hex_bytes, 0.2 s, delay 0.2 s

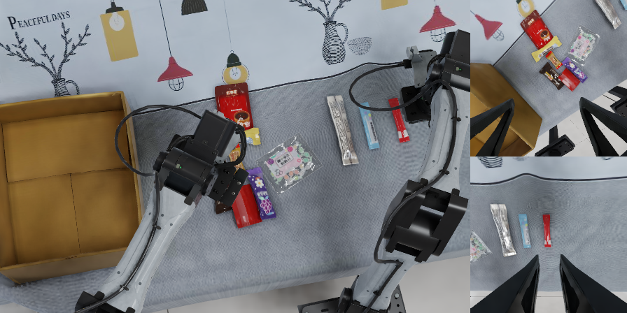R 356 1298 407, -4 99 12, 98 2 18, 33. L -51 1227 271, 8 96 25, 88 5 -48, 98. Camera 1419, 0 97 23, 100 0 0

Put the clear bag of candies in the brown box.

8008008007FD801810AB68C78A489C7D27D58AA000
